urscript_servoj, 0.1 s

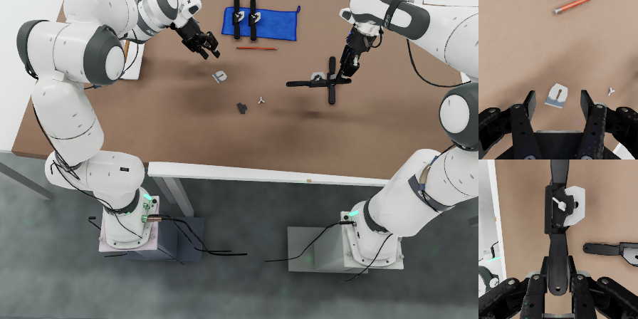R joints 57 -8 -45 -125 12 100 -74, 395 -266 157, -40 20 -89, 91 -5 -42, 24. L joints -8 14 -13 -119 -40 124 33, 524 173 66, -16 -56 -81, -31 -75 58, 60. Camera -299 25 1114, 37 2 -93, 7 -100 1
servoj([0.9975, -0.1362, -0.7863, -2.1820, 0.2130, 1.7457, -1.2997]) # right
rq_move(186) # right
servoj([-0.1342, 0.2473, -0.2201, -2.0700, -0.7022, 2.1651, 0.5842]) # left
rq_move(81) # left

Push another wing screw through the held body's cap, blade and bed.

rq_move(255) # right
servoj([-0.1332, 0.2377, -0.2200, -2.0931, -0.7080, 2.1701, 0.5908]) # left
